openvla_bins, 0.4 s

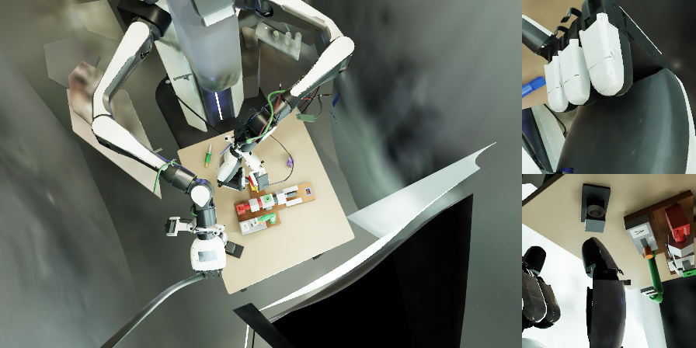R -119 236 1339, 62 26 74, 7 -96 27, 40, tips 43 106 67, 46 41 73, 22 75 5, 35 74 -9, 46 75 -28. L -29 13 1376, 34 3 94, -84 45 29, 13, tips 39 -93 70, 39 -52 72, 22 -73 14, 36 -74 -2, 51 -73 -16. Camera 1452, 0 -28 -96

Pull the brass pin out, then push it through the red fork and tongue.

128 139 143 127 132 132 125 128 128 128 128 128 128 128 128 128 128 128 128 128 128 128 103 130 162 143 134 144 5 128 128 128 128 128 128 128 128 128 128 128 128 128 128 128
